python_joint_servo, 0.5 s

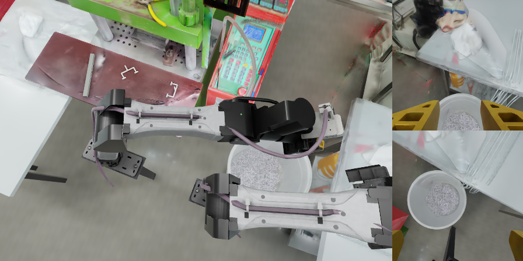R joints -72 77 97 -83 -5 -11, 101 -464 306, 23 -41 -89, -86 -51 1, 94. L joints -67 111 101 -16 0 0, 225 -338 270, 35 -82 -45, -92 -39 -1, 34. Camera -20 -116 827, 25 10 -96, 36 -93 0
right.servo_j([-1.252, 1.348, 1.691, -1.442, -0.079, -0.189])
right.gripper.move(0.094)
left.servo_j([-1.176, 1.946, 1.756, -0.282, 0.002, -0.004])
left.gripper.move(0.034)

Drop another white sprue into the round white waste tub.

left.servo_j([-1.139, 1.307, 1.200, -0.272, -0.023, -0.015])
